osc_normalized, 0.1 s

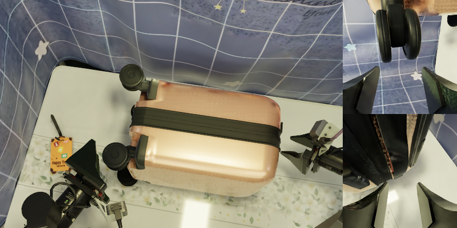R 349 -257 162, 40 85 -35, 90 -43 -1, 45. L 219 217 265, 90 -39 -19, -19 5 -98, 67. Camera 55 7 1062, 34 6 -94, 17 -98 0

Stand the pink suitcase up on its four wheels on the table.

[0.000, 0.000, 0.000, 0.000, 0.000, 0.000, -0.05, 0.002, 0.001, 0.006, 0.004, -0.006, -0.002, -0.57]
